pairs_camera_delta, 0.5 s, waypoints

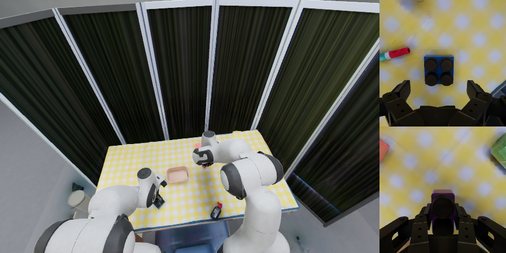R 124 275 1185, 3 70 71, 70 50 -51, 31. L -216 457 1014, 3 69 72, 75 47 -48, 85. Camera 1138, -3 -70 -72

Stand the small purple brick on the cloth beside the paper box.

R: position x=-95 y=+103 z=-89 rotation rx=-0.6 ry=-25.9 rz=-27.3 grip=-13 | L: position x=+0 y=+0 z=+0 rotation rx=-0.1 ry=+0.0 rz=+0.1 grip=+1
